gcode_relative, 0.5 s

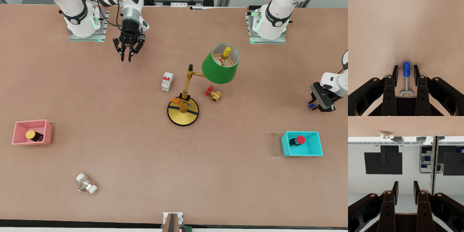R 328 -216 213, 99 -6 -12, 6 100 0, 29. L 457 696 16, 3 -6 -100, -95 -32 -1, 34. Camera 889 6 1027, -34 -1 -94, -1 100 0

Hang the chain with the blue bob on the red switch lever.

T1 G91 G1 X0.0 Y0.0 Z0.0 A0.0 B0.0 C0.0 S29.2
T2 G91 G1 X0.3 Y-0.1 Z-0.1 A0.3 B0.1 C-0.1 S0.4
